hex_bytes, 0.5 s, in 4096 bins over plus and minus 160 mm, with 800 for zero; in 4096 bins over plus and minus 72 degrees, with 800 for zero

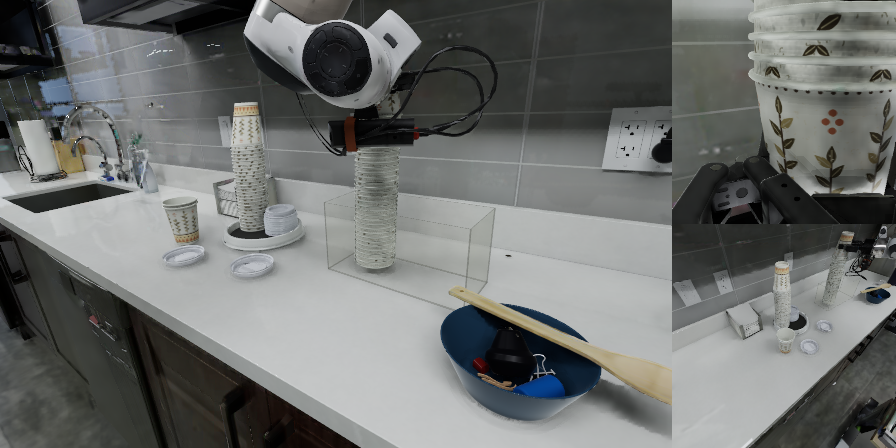R 84 -17 717, 25 6 97, -97 0 25, 72. Camera 358, -2 34 94, 100 5 0

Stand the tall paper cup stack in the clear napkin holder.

84F806802800800800813
